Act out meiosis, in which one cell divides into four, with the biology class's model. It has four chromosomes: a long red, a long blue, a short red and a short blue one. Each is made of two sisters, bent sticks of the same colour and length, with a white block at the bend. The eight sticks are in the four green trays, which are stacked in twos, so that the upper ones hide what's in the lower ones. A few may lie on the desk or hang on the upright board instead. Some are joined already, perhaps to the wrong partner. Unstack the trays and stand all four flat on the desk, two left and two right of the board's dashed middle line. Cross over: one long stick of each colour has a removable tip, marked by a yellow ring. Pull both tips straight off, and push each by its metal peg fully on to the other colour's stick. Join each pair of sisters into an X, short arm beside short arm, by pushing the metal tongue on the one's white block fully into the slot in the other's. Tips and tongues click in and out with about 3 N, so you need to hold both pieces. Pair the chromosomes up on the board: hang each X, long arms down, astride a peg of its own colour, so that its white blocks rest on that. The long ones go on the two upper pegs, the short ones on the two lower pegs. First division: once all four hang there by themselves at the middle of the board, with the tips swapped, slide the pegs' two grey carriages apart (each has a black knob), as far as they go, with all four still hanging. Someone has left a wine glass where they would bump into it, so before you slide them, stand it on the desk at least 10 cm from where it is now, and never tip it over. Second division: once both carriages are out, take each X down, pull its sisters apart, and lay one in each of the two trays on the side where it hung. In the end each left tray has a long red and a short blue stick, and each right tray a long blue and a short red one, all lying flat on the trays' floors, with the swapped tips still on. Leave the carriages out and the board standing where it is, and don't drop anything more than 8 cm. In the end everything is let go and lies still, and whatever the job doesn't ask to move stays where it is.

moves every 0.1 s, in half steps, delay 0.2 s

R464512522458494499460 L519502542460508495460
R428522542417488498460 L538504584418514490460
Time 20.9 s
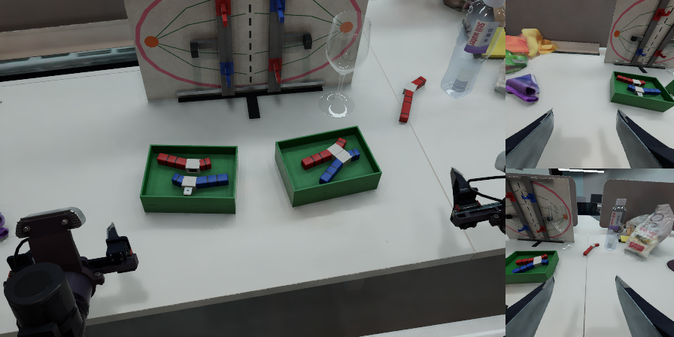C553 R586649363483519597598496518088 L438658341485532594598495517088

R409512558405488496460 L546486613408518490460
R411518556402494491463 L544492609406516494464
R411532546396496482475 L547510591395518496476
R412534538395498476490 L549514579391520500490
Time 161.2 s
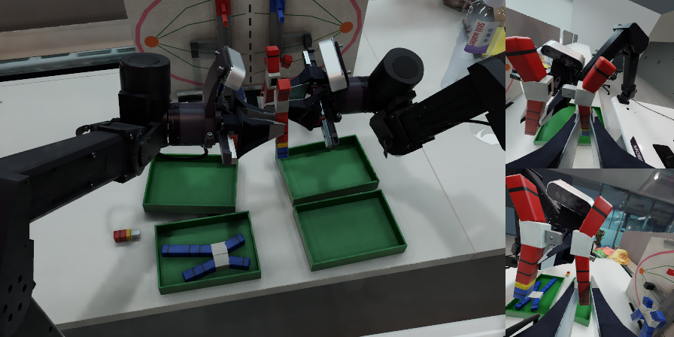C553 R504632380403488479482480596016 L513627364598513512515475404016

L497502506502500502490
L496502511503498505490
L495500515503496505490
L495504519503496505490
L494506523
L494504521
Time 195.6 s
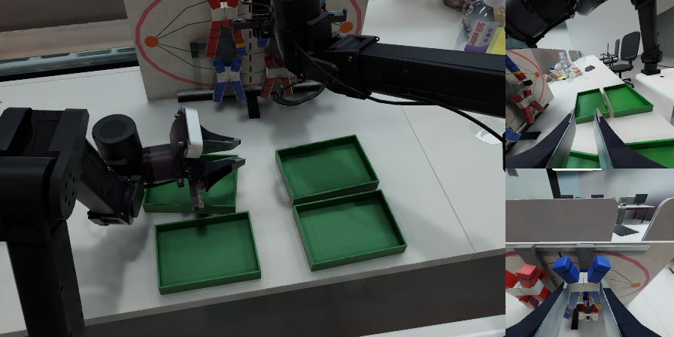C553 R511619426488521597599501512041 L498652373598500518518521404028

R502506500 L484494522467478492518
R502514502502500500490 L466490545434456483518
R502522500 L453488563416440469510
R500524500 L450490567411438461500
R500514500 L448488566417438449500
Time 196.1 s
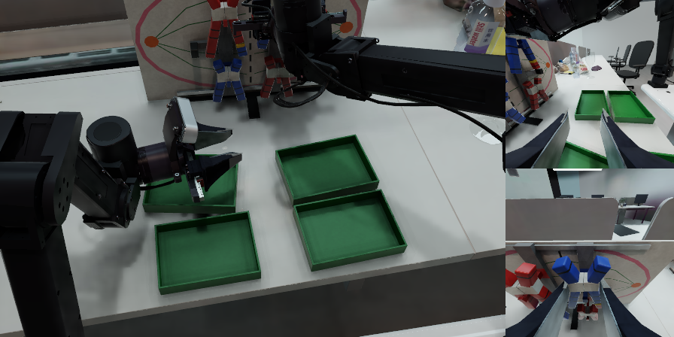C553 R511621426488520597599501512041 L492650380590501543543481411046

R500506500 L448488564420438444500
R500500500502500500524 L449490562428438435500
R500502500500500500524 L449490562433438430500
R500502500500500500520 L445492562442438421500
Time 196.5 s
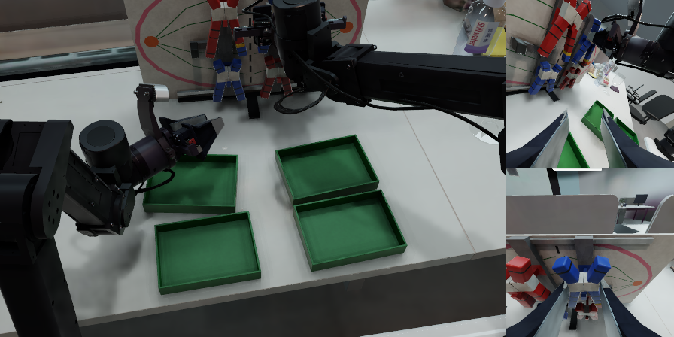C553 R511622427488520597599501512043 L484647391570501571555435447046

R500506500 L443490561449438416500
R503506470 L446490564460440414500
R508506441 L450492565468442415500
R515504434499500518483 L473500575479462444500
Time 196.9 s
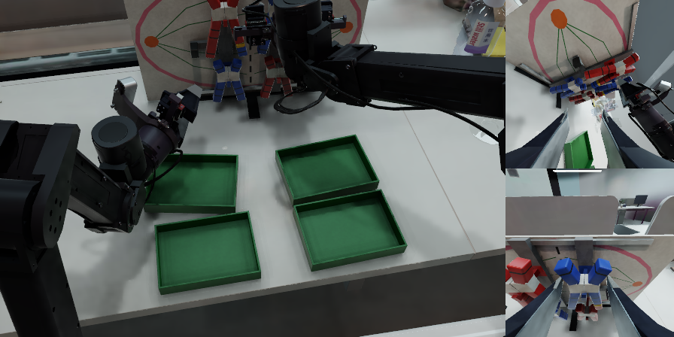C553 R512624425488520597599500512063 L475644402538500593525404490046

R522502445499502540483 L493508586489480472500
R537522472496502570490 L501512555493494491500
R543536487492498594500 L501514520494496497500
R547540498489496612500 L499508504
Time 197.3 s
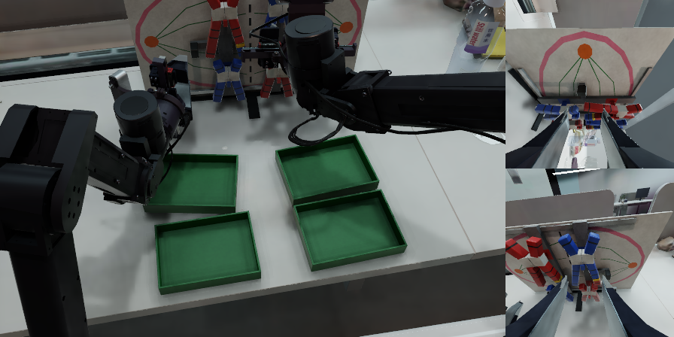C553 R516627414484519597597520512047 L472644416522501598501400501046

R545536498486494617500 L500506502
R541536497484490617500 L500508502
R541536497482488615500 L500506502
R538536500481486610500 L500506502
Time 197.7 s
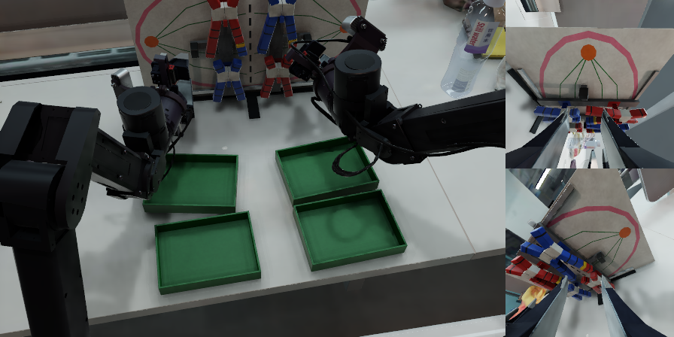C553 R526637414471513595562578508046 L472644416521501598500400501046

R536540504478484604500
R504522533486488571500
R475504561494492537500
R474496544497494516500
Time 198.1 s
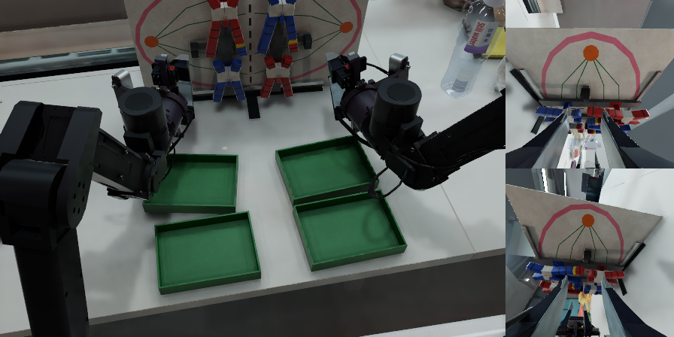C553 R534645417461504592507600499046 L472645416520502598500400502046

R489504516497496506500
R498510502
R498508500
R498506500
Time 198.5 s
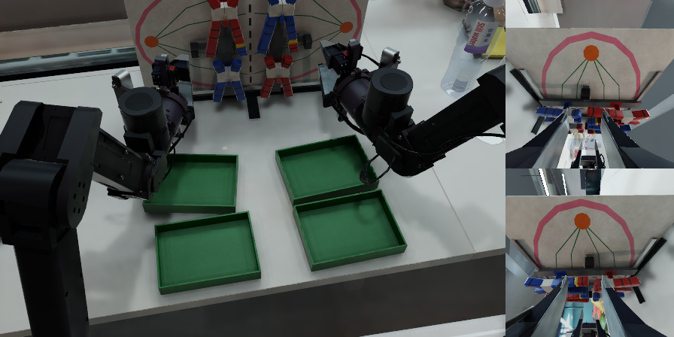C553 R530644423459501591499600499046 L472645416520502598500400502046

R498506500
R498506500
hold
hold
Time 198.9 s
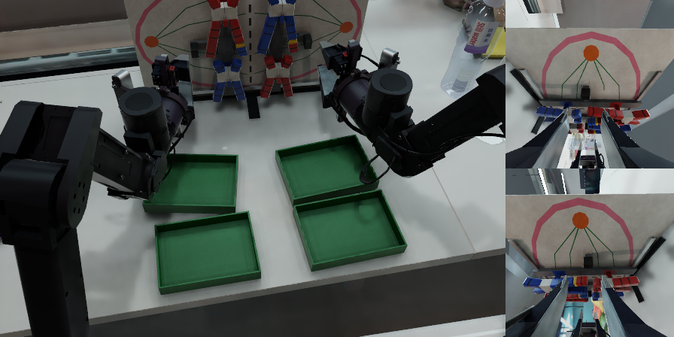C553 R530645423459501591499600498046 L472645416520502598500400502046

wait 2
R491502519 L505500521
R483506538502502500500 L509502540504498501500
R483508542 L511506544
R486506536 L508508538500498502500
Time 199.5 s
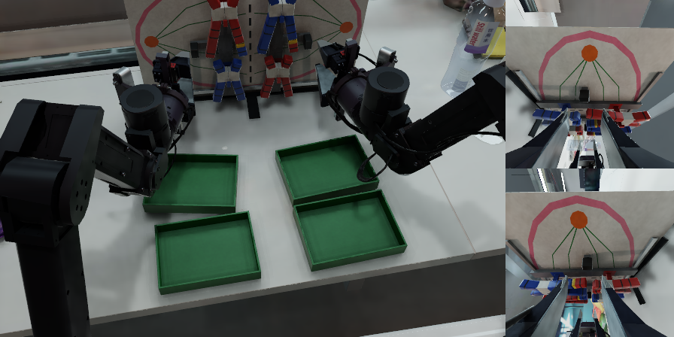C553 R528645426459501591499600499046 L473644420520500598500400500046

R486500534 L504502535
R486500532 L504504533
R493502519 L505506519
R499502506 L501506506
